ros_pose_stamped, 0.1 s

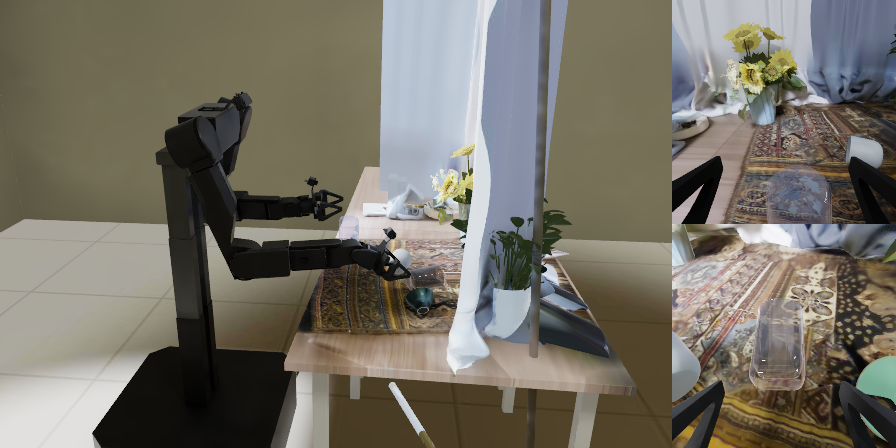R 592 -103 77, 84 31 -44, 35 -94 0, 90. L 372 215 174, 100 4 9, 5 -100 -5, 99. Camera 558 -1765 825, -9 93 -34, 100 10 0
right_pose: {position: {x: 0.5925, y: -0.1026, z: 0.0773}, orientation: {x: -0.834, y: -0.151, z: -0.523, w: 0.092}}
right_gripper: {position: 0.0897}
left_pose: {position: {x: 0.3721, y: 0.2147, z: 0.1739}, orientation: {x: -0.676, y: 0.001, z: -0.736, w: 0.033}}
left_gripper: {position: 0.0989}

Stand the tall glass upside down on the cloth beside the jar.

right_pose: {position: {x: 0.5947, y: -0.0985, z: 0.0795}, orientation: {x: -0.834, y: -0.153, z: -0.522, w: 0.094}}
right_gripper: {position: 0.0890}
left_gripper: {position: 0.0998}
